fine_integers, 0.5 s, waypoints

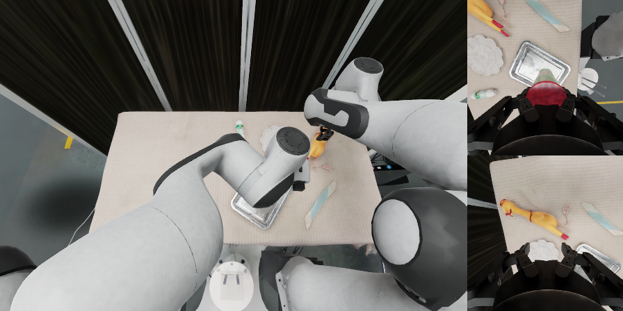R 535 -310 178, 3 -1 -100, -100 4 -3, 72. L 287 -95 201, -2 2 -100, -100 2 2, 66. Camera 103 6 882, 40 2 -92, 5 -100 0
53525,-31021,17824,-21731,22516,-415,7195,28664,-9494,20135,21946,-22450,-440,6589

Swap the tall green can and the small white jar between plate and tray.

53186,-31208,17816,-22006,22362,60,7236,29482,-9797,18026,22181,-22200,-128,2590
